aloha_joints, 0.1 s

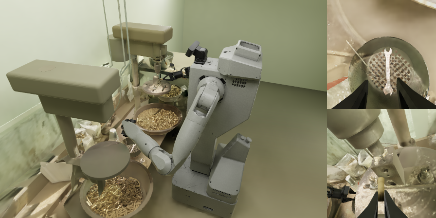R joints 23 -46 -15 150 -93 -30 -39, 425 -229 494, 89 33 -32, 17 -88 -44, 8. L joints 17 38 -31 -97 -20 31 68, 550 163 157, 18 -43 -89, -98 -15 -13, 38. Camera -145 1185 1240, 31 -76 -56, -93 -38 0
[0.289, 0.659, -0.539, -1.699, -0.353, 0.537, 1.180, 0.42, 0.402, -0.797, -0.258, 2.615, -1.621, -0.531, -0.680, 0.09]

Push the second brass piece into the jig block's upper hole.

[0.289, 0.659, -0.539, -1.699, -0.353, 0.537, 1.180, 0.42, 0.376, -0.804, -0.255, 2.604, -1.655, -0.534, -0.710, 0.00]
